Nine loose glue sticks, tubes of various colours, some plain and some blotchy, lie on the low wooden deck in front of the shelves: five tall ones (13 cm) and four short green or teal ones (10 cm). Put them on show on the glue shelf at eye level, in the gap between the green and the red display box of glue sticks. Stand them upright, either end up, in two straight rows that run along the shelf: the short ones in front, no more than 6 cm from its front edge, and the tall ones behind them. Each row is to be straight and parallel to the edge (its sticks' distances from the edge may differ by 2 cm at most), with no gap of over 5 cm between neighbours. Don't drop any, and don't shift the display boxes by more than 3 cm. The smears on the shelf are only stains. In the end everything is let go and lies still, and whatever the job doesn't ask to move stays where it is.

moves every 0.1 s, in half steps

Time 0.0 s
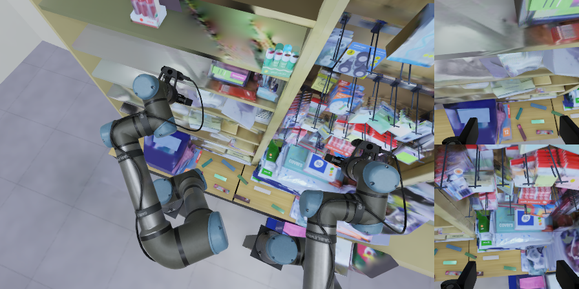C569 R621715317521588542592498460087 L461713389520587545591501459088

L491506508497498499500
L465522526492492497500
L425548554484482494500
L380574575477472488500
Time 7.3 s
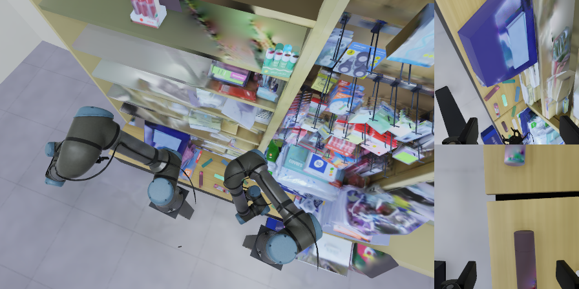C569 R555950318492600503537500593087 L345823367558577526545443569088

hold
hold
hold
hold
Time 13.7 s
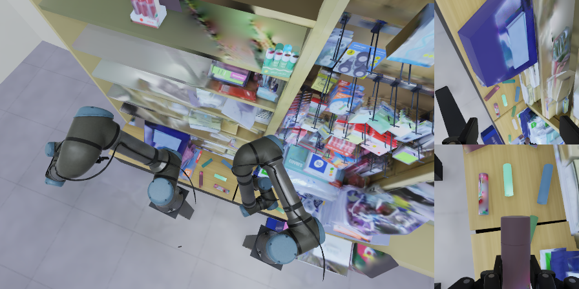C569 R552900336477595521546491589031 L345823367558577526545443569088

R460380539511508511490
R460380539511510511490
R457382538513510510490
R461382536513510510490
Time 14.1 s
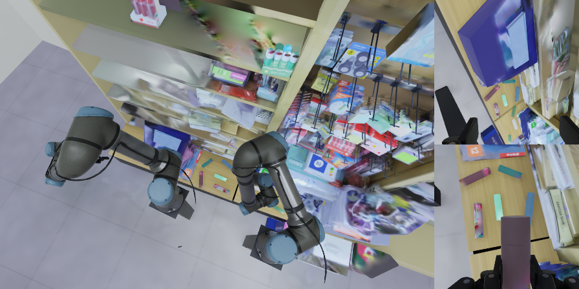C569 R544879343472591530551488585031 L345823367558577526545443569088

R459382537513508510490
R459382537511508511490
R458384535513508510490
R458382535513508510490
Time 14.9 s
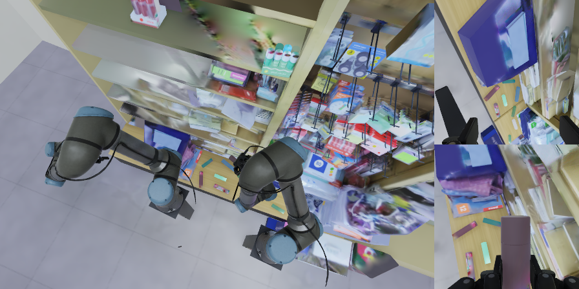C569 R529835356465581547562482576031 L345823367558577526545443569088

R458382535513508510490
R457384536513510510490
R457382538514510512490
R455380538515510511490
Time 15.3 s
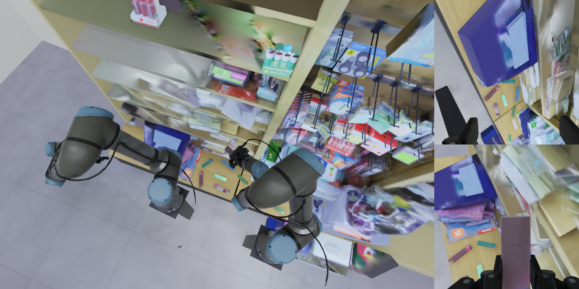C569 R521814362463574556568480571031 L345823367558577526545443569088

R457380538514510513490
R457380538514510513490
R457382538514510513490
R455380538514510513490
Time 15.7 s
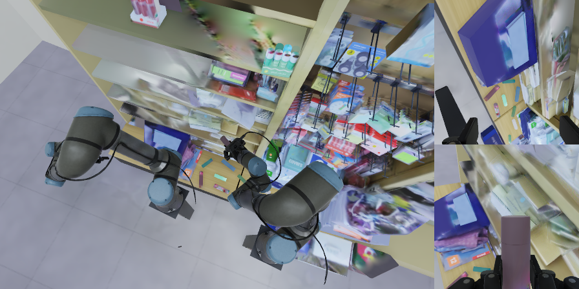C569 R514793369461566565574480565031 L345823367558577526545443569088

R457380538515510515490
R459378537513510516490
R458380535513510516490
R457378536513510516490
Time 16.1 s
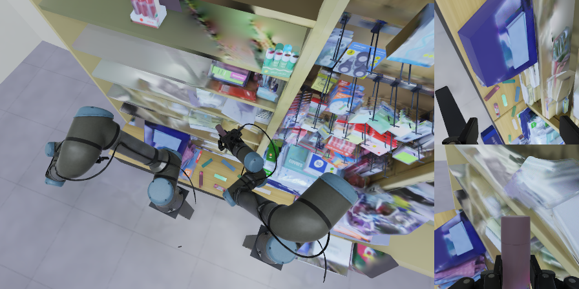C569 R506771375460556572579482558031 L345823367558577526545443569088

R457380536514510513490
R458378535513510514490
R458378535512510512490
R458380533512510512490
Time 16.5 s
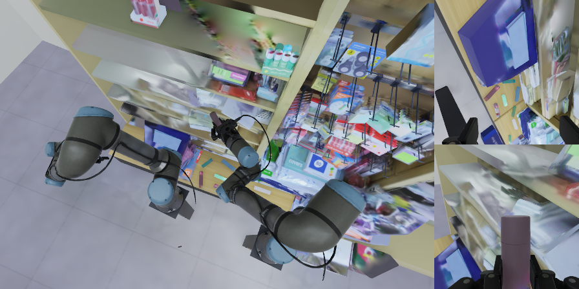C569 R498749381460547579584485552031 L345823367558577526545443569088

R458380533511508511490
R457380531511508511490
R459378531509508511490
R457378531508508509490
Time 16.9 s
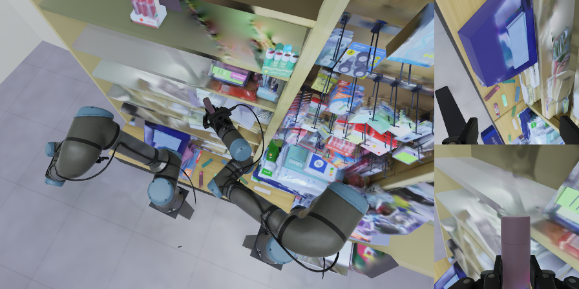C569 R491728387461539584588488546031 L345823367558577526545443569088

R459378532508506509490
R458378533509506507490
R458380533510508509490
R457382536508508509490
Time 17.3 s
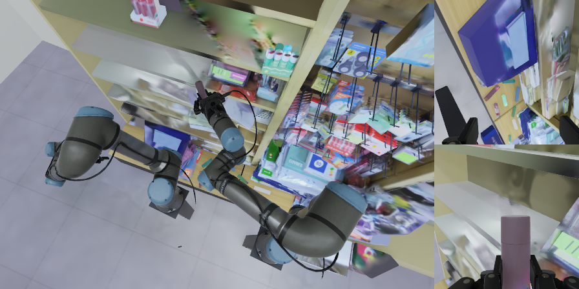C569 R483706393463532587590490542031 L345823367558577526545443569088

R458384540509510511490
R462384542511510511490
R467396545511510511490
R473408544511508511490
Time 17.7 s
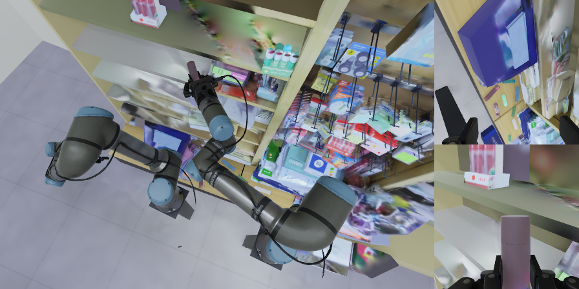C569 R476685401466524591593494536031 L345823367558577526545443569088

R478428540510508509490
R485438537512508508490
R488454529509508507490
R491464525509506505490
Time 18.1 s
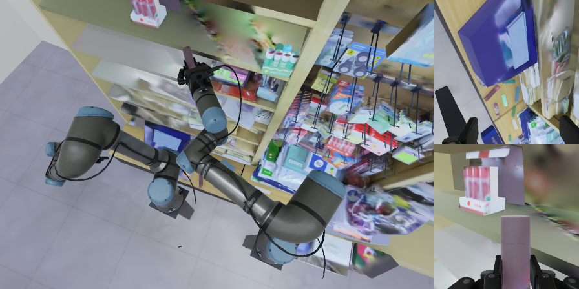C569 R473675407470516594595496531031 L345823367558577526545443569088

R495482515503504503490
R499492507
hold
hold
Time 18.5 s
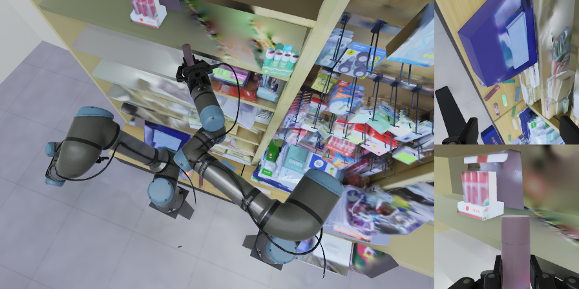C569 R473673408471515594595497530031 L345823367558577526545443569088

hold
R500478511508502503490
R500460522514504507490
R496440547520510511490
R492436564522512510490
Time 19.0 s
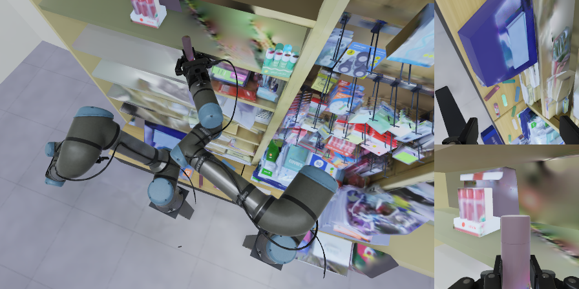C569 R473665413474505596596499527031 L345823367558577526545443569088

R492434577524512510490
R493440577520510507490
R494452568515508505490
R492460558510506502490
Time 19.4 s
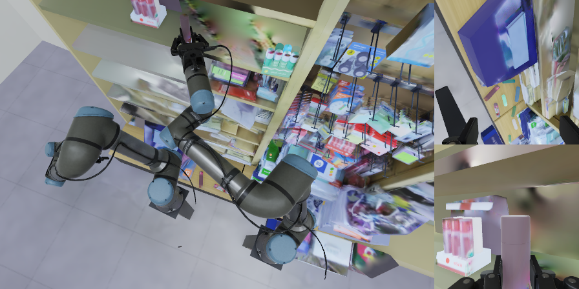C569 R471655426480493598598500520031 L345823367558577526545443569088

R493472544
R493478535
R495490519
R498498510
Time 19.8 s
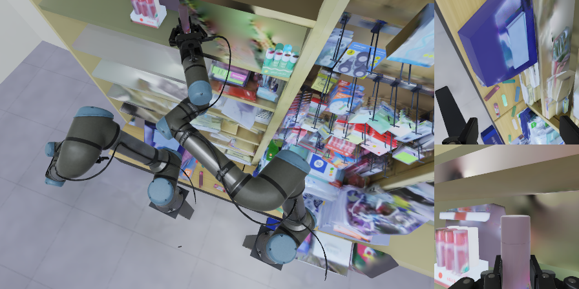C569 R471651431481491598598500520031 L345823367558577526545443569088

R499502503
R498502501
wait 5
R497502508
R496504517
R496504521
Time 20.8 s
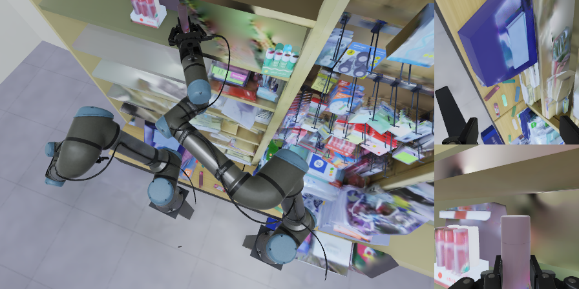C569 R470651433480491598598500520031 L345823367558577526545443569088

R499504518
R499504518
R498504520
R496504521
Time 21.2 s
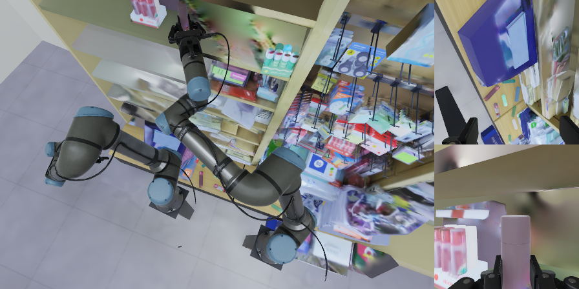C569 R469652437480491598598500520031 L345823367558577526545443569088

R498502516
R498504516
R500504520
R497506523
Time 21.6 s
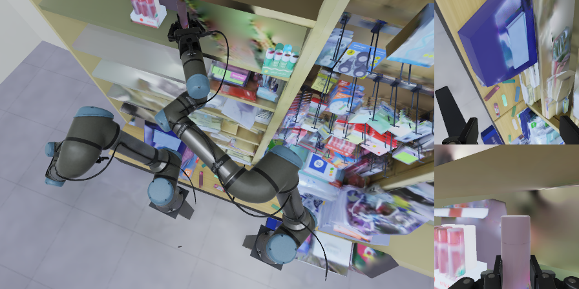C569 R468653440480491598598500520031 L345823367558577526545443569088

R499504518
R496504517
R497504519
R497506523
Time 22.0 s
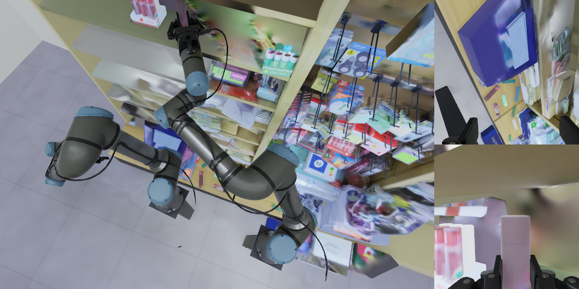C569 R468654443480491598598500520031 L345823367558577526545443569088

R499504518
R498504516
R499504518
R498508520
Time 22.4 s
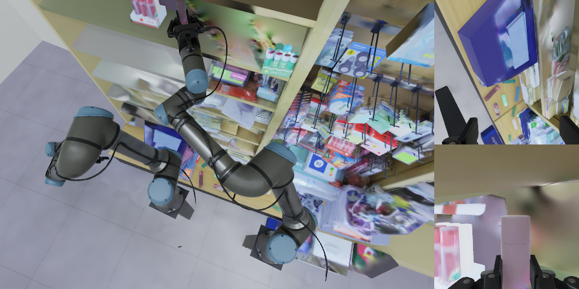C569 R467655446480491598598500520031 L345823367558577526545443569088

R499506518
R498506516
R497506519
R498508520
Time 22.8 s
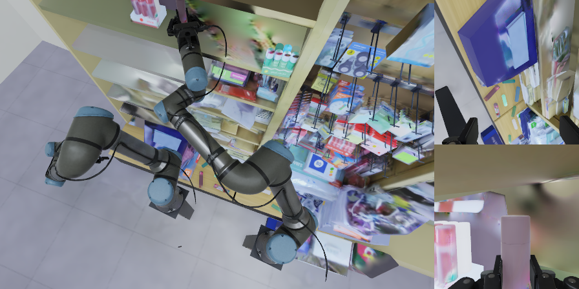C569 R466656450480491598598500520031 L345823367558577526545443569088

R499506518
R498508516
R498510516
R497512519
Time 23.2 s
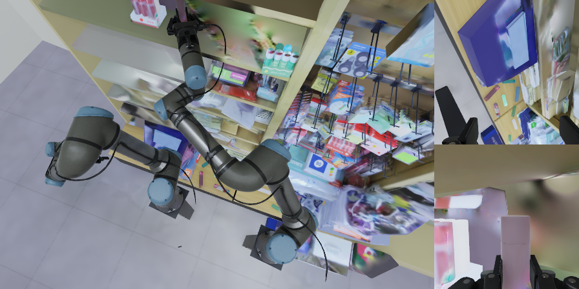C569 R466658452480491598598500520031 L345823367558577526545443569088

R500510515
R500510511
R501512506
R500510504
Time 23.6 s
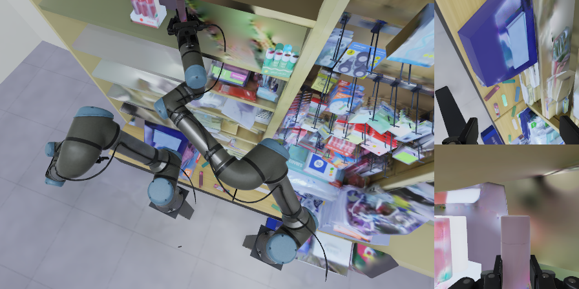C569 R465660454480491598598500520031 L345823367558577526545443569088

R502510504
R501510502
R501510502
R500508500
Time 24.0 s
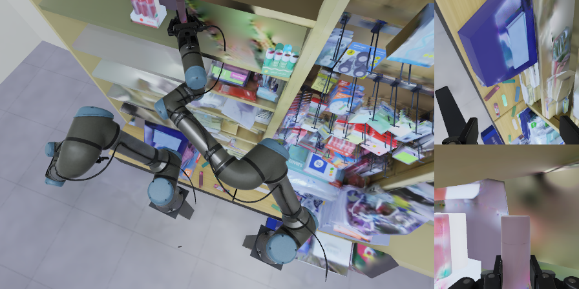C569 R465661454480491598598500520031 L345823367558577526545443569088

R503508501
R503510501
R501512502
R501514502
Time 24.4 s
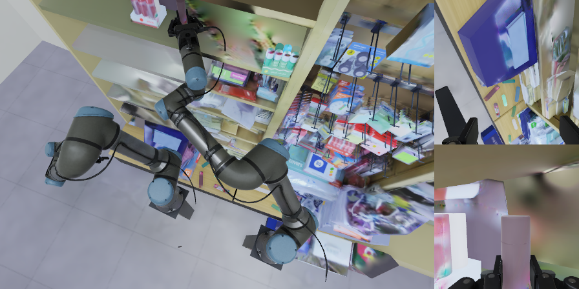C569 R466661454480490598598501520031 L345823367558577526545443569088

R500500500500500500490
hold
R500498500
hold
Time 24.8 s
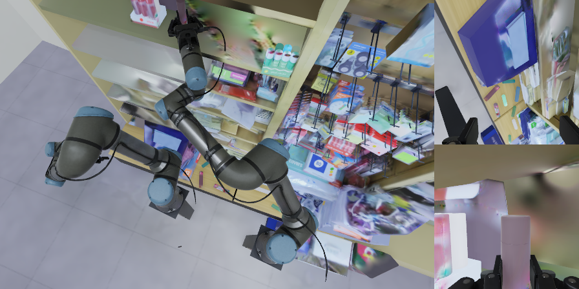C569 R466661454480490598598501520031 L345823367558577526545443569088

R500500500500500500516
R500500500500500500516
R500500500500500500516
R500500500500500500510
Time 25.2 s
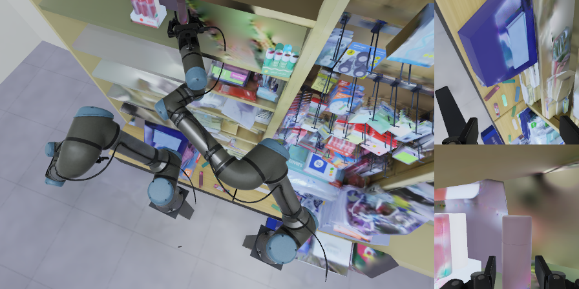C569 R466661454480490598598501520047 L345823367558577526545443569088

R504488483
R507478466
R513460443
R516450430
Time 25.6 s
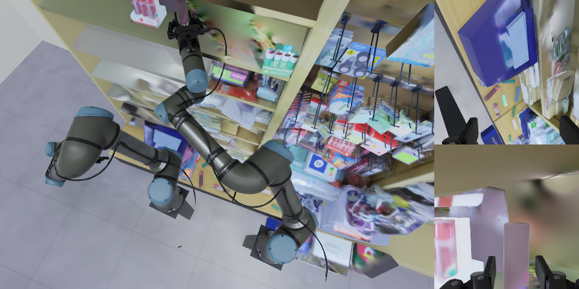C569 R467657448480490598598500520048 L345823367558577526545443569088

R517442417488500498500
R519440412476500495500
R521438406465500493506
R522440408462500492506
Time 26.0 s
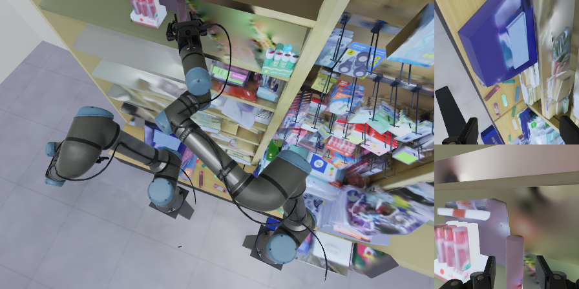C569 R470647432480507598598500520051 L345823367558577526545443569088

R521442411462500492505
R518444414463500494500
R515450428470502495500
R513460443474502496500
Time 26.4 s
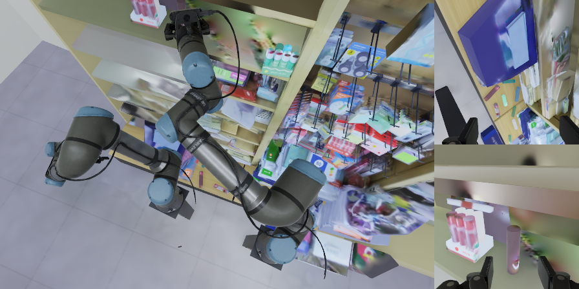C569 R473638417481529594598500519054 L345823367558577526545443569088

R509476470486500497500
R507486486
R502496499
R504496498
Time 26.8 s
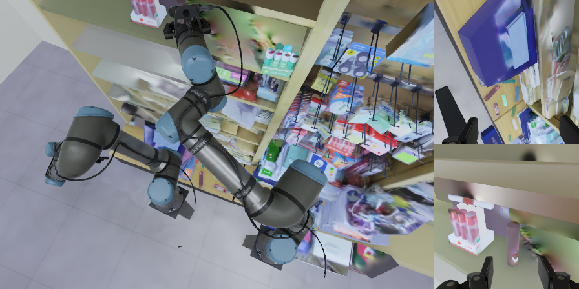C569 R473637415481534592598501520054 L345823367558577526545443569088

R502496499
R502496499
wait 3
R496512502
R481544506495500504500
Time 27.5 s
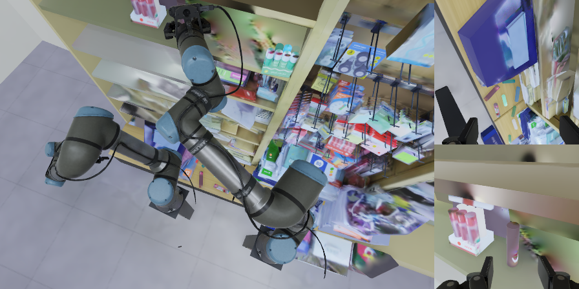C569 R473637415481534592598501520054 L345823367558577526545443569088

R457594512486498508500
R436642512478498514500
R422696511468498516500
R419738504462500518500
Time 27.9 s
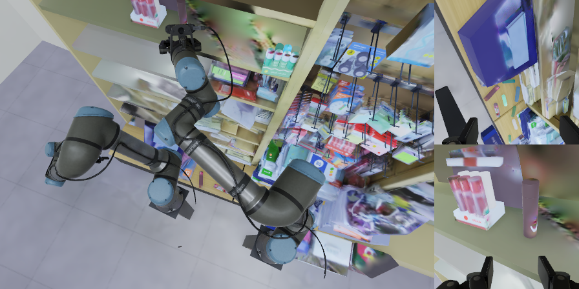C569 R462664417477545586597512519054 L345823367558577526545443569088

R420776491455502521500
R430804473450508521500
R459702476467506514500
R473712462464508513500
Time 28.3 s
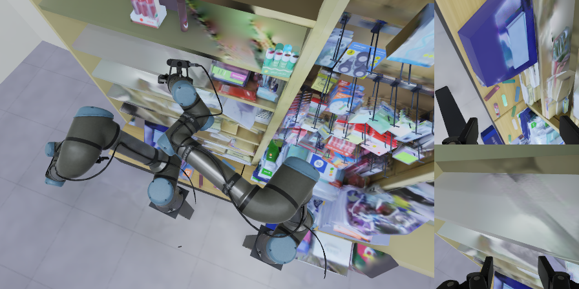C569 R451709413473563573595528511054 L345823367558577526545443569088

R483750440454512515500
R488720446459512511500
R503714429459516511500
R518736405455522511500
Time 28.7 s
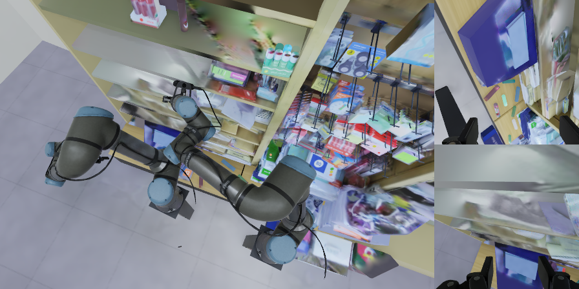C569 R451749402473578557593536494054 L345823367558577526545443569088

R518710414460518508500
R532694406459520506500
R549702386455524506500
R547678395460522504500
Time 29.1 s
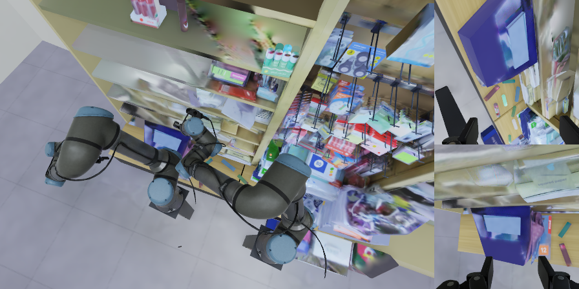C569 R457789382476590536589535470054 L345823367558577526545443569088

R552652398463522500500
R563652382462526499500
R590688342452534499500
R583648358460530497500
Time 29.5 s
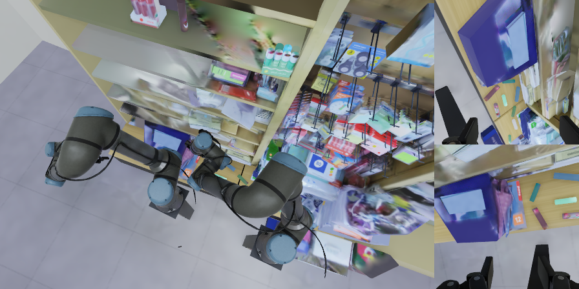C569 R470817360481597516582525448054 L345823367558577526545443569088

R574612382465526495500
R557580409474520496500
R537548443484512498500
R517522473493506499500
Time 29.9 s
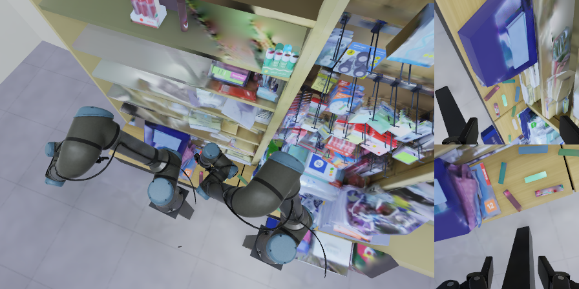C569 R479830345484599504575515436054 L345823367558577526545443569088

R506506493
R501504497
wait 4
R501506506500502500500
R499522522500510500500
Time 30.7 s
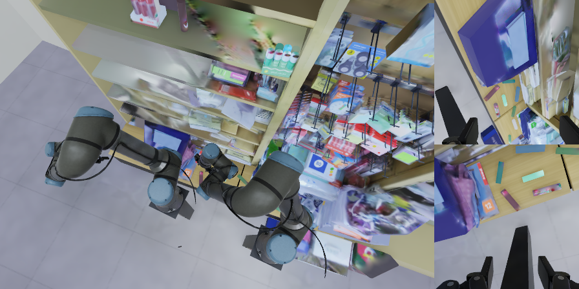C569 R479831346484599503574514435054 L345823367558577526545443569088

R498546546499524498500
R497574569500536496500
R501600589499548494500
R511628602499556494500
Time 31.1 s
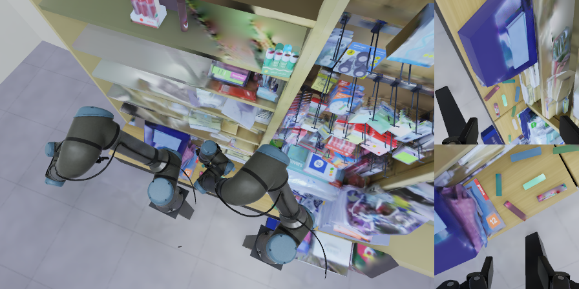C569 R479845358488599507557512419054 L345823367558577526545443569088

R523652610499564494500
R536676611501570493500
R551694604501574493500
R568710595503578492500
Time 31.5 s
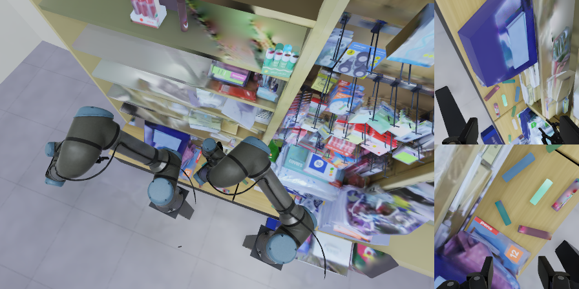C569 R486878378496599511517511402054 L345823367558577526545443569088

R586718581504578494500
R599720564507576495500
R610716545507572495500
R611704527507568497500
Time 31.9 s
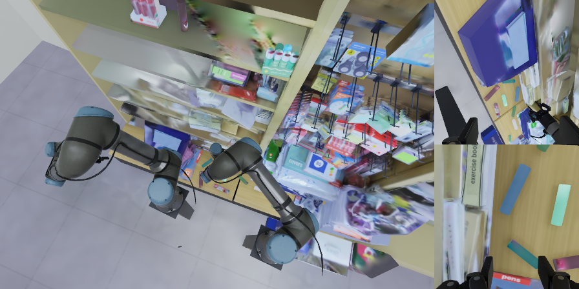C569 R504917390506599514471515406054 L345823367558577526545443569088

R611686510507562497500
R603662497507554497500
R589632490506544498500
R571598487504534498500
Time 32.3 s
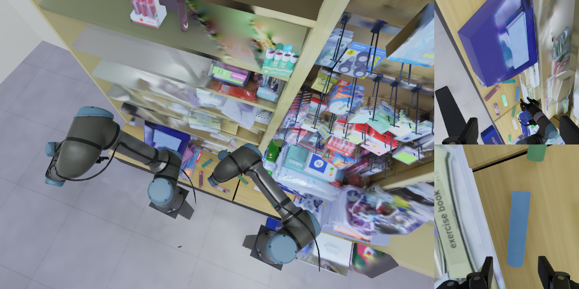C569 R521946389512598516442520421054 L345823367558577526545443569088

R545560489502520499500
R519526494502510499500
R506506498
hold
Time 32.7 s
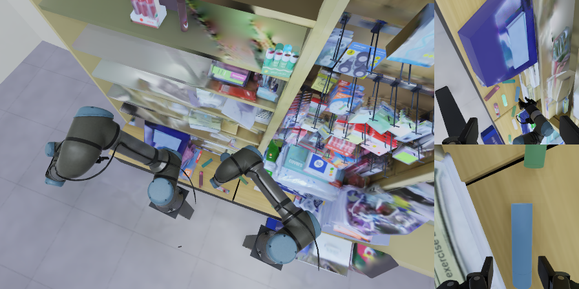C569 R525951389513598516437521425054 L345823367558577526545443569088

hold
hold
R506510493
R509518490
R511524489
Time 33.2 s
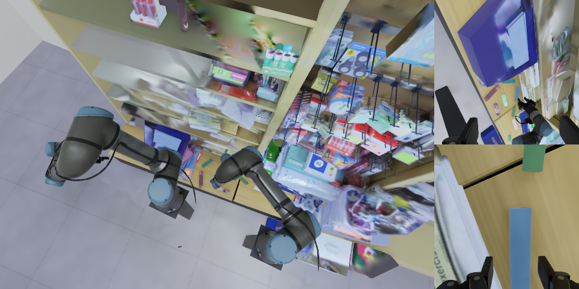C569 R526953387514598516437521425054 L345823367558577526545443569088

R509522492
R509524492500498500500
R509524492
R510526493
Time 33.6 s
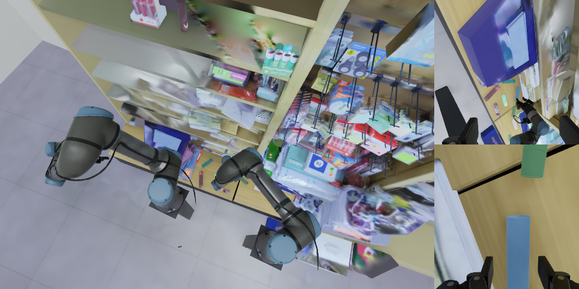C569 R528957385514598516438521425054 L345823367558577526545443569088

R508524494
R507526495
R505526496
R506526498
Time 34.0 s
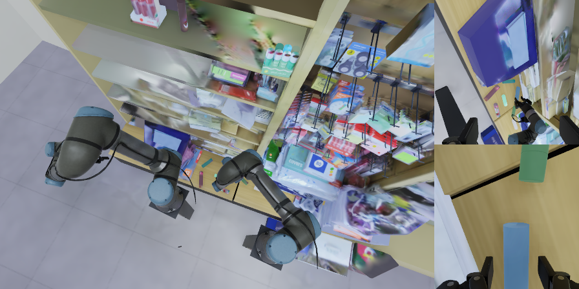C569 R529962384514598516437521425054 L345823367558577526545443569088

R504524500
R504520500
R503518501
R502512499
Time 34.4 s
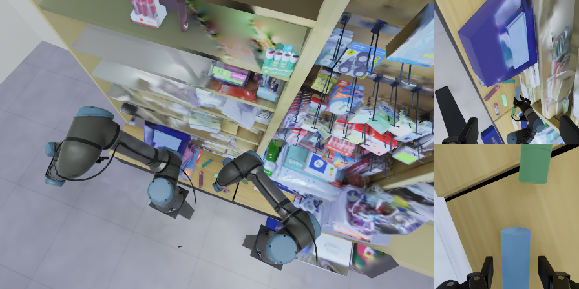C569 R530965384514598516437521425054 L345823367558577526545443569088

R500510500
R500504500500500500460
R500504500500500500460
R500502500500500500460
